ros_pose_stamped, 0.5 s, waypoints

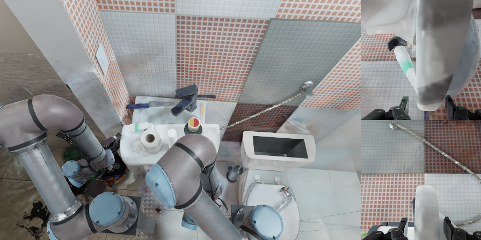R 282 -84 -8, 98 -20 4, 4 0 -100, 57. L 386 377 3, 82 -57 4, 5 -1 -100, 58. Camera -85 19 1069, 49 3 -87, 8 -100 0
right_pose: {position: {x: 0.2823, y: -0.0839, z: -0.0085}, orientation: {x: -0.437, y: 0.537, z: -0.557, w: 0.459}}
right_gripper: {position: 0.0570}
left_pose: {position: {x: 0.3855, y: 0.3771, z: 0.0031}, orientation: {x: -0.313, y: 0.616, z: -0.638, w: 0.340}}
left_gripper: {position: 0.0579}

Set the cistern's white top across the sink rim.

right_pose: {position: {x: 0.2522, y: -0.0830, z: -0.0082}, orientation: {x: -0.457, y: 0.540, z: -0.538, w: 0.458}}
right_gripper: {position: 0.0574}
left_pose: {position: {x: 0.3611, y: 0.4001, z: 0.0027}, orientation: {x: -0.323, y: 0.627, z: -0.627, w: 0.330}}
